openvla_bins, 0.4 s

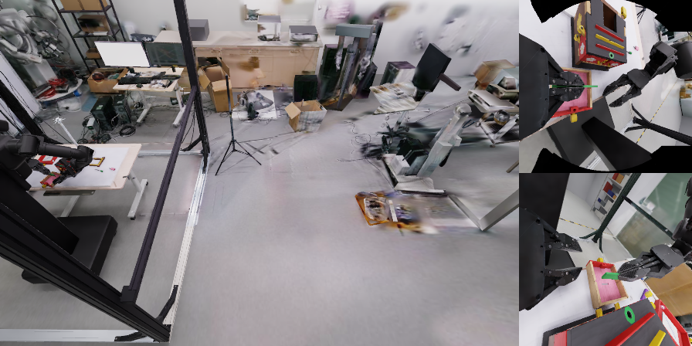R -1755 81 2163, -82 55 15, 7 -17 98, 40. L -1853 3 2195, 67 63 40, -30 72 -62, 6. Camera 1713, 0 -67 -74

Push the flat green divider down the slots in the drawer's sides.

128 128 128 128 128 128 97 127 132 130 124 128 126 0
